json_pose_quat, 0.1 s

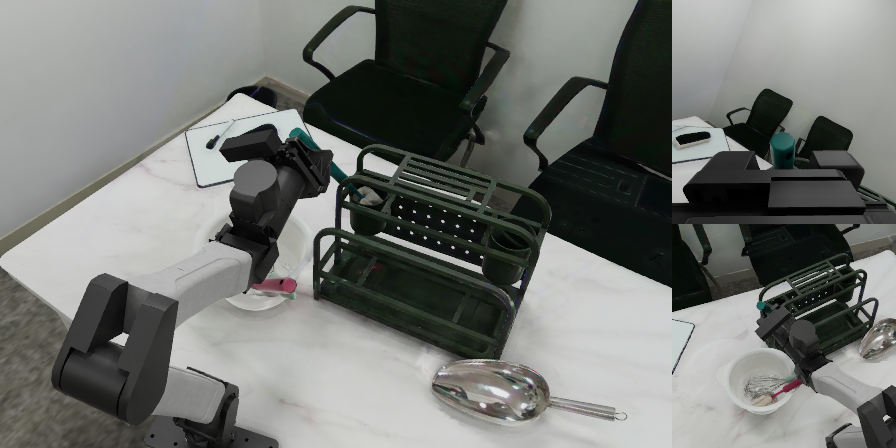R 396 -46 274, 99 -3 13, -9 -88 46, 19. Camera -293 -296 879, 66 22 -72, 31 -95 0
{"arm": {"position": [0.396, -0.046, 0.274], "rotation": [0.192, 0.642, 0.148, 0.727], "gripper": 0.019}}

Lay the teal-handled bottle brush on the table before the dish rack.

{"arm": {"position": [0.397, -0.051, 0.295], "rotation": [0.174, 0.651, 0.130, 0.727], "gripper": 0.000}}
